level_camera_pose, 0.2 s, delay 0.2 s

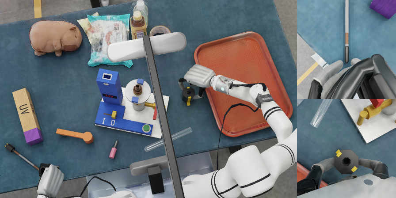R 159 1359 485, -29 89 -34, -76 0 65, 44, tips 1 91 130, -12 129 152, -14 79 83, -30 81 74, -49 81 77. L -385 1379 173, -41 86 29, 57 0 82, 14, tips 2 95 116, 26 112 142, 27 71 84, 38 79 72, 51 86 60. Camera 1417, 0 95 32, 100 0 0
R540840371471589466424500565044t500500500i500500500m500500500r500500500l500500500 L404845293459586529557500582014t500500500i500500500m500500500r500500500l500500500

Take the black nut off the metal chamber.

R540841372470589467424499565000 L404845293459586529557500582020t500500499
